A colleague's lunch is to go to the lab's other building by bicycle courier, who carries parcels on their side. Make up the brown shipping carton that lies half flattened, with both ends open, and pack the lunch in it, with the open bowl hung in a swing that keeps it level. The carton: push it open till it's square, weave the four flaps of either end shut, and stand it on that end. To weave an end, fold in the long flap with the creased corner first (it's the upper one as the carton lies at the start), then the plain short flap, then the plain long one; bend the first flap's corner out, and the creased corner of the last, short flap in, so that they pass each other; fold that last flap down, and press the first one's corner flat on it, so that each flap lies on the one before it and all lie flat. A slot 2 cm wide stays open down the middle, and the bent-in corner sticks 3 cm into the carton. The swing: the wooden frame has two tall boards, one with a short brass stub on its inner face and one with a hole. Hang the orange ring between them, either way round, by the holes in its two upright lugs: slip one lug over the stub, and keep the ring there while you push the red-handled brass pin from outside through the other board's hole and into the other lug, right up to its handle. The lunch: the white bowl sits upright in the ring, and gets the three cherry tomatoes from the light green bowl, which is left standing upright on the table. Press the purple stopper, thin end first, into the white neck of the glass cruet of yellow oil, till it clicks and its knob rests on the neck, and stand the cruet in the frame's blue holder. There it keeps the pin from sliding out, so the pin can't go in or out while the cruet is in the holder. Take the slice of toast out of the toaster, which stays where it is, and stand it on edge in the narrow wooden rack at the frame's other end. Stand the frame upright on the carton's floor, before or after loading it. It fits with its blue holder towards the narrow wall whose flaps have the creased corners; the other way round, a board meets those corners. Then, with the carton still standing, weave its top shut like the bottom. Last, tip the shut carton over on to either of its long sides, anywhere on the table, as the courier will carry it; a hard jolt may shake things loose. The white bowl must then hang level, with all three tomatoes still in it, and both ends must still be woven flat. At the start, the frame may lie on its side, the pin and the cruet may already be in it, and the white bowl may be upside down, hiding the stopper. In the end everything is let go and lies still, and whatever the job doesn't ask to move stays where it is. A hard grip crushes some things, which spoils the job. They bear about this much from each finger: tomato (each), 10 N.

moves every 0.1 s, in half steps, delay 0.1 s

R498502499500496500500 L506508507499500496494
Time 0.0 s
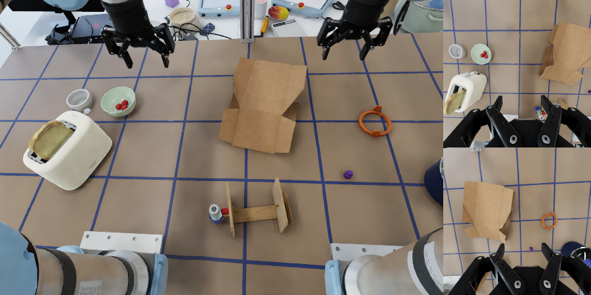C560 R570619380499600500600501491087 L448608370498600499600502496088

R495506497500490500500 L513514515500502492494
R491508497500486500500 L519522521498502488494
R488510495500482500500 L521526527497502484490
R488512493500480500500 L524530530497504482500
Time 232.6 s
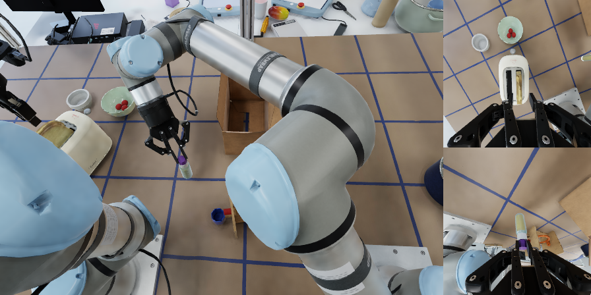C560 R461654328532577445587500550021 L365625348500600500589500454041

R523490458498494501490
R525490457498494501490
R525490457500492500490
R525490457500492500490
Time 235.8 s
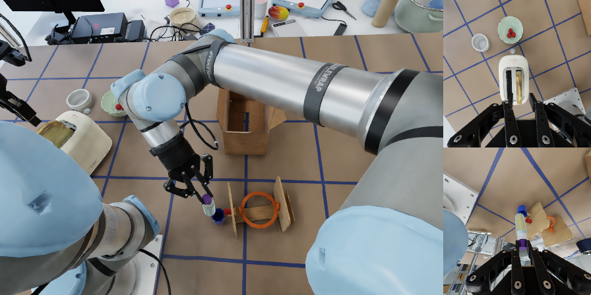C560 R480649298540577450578500563021 L365625348500600500589500454041

R508506493
R509504495
R507504496
R507504496
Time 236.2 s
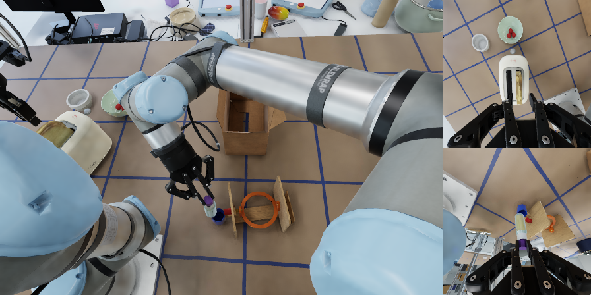C560 R481650298540577450578500563021 L365625348500600500589500454041

R507504496
R507506496
R507506496
R507506496
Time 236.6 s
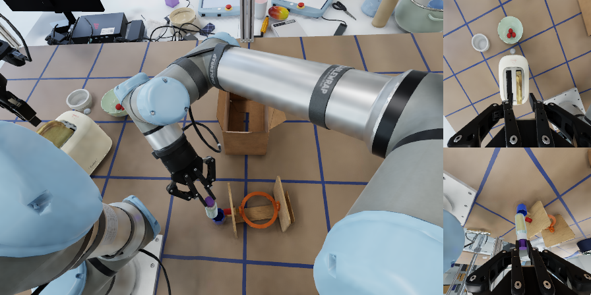C560 R481650297540577450578500563021 L365625348500600500589500454041

R507504496
R505504496
R506502498
R504502499
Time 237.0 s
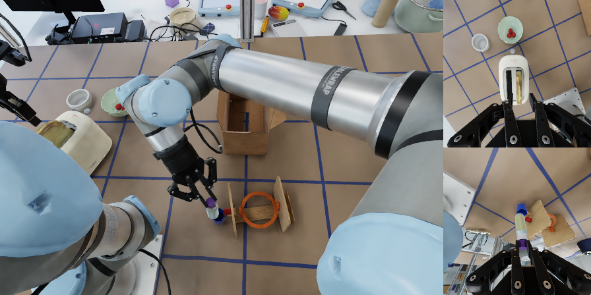C560 R482650297540577450578500563021 L365625348500600500589500454041

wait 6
R504504501
R507508504
R512510505
R514512506
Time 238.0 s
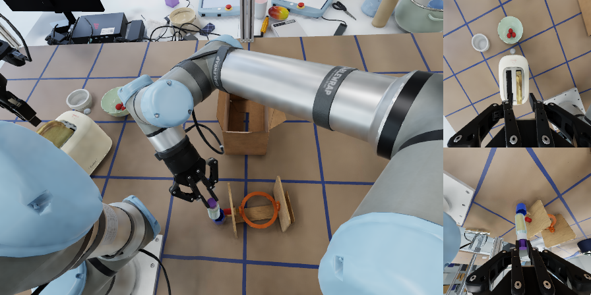C560 R483651297540577450578500563021 L365625348500600500589500454041

R512518505
R509524503
R505522503
R502524501
